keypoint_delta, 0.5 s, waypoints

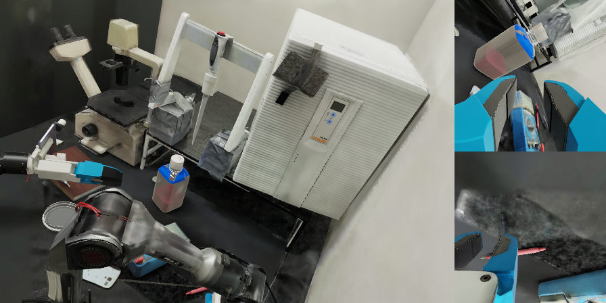R 200 761 434, 10 92 38, -99 12 -4, 27. L -132 662 703, 96 9 25, 20 -87 -46, 33. Camera 806, 16 56 81, 96 -28 0

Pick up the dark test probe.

R489532492501496507510497506 L516505505503498492501506496
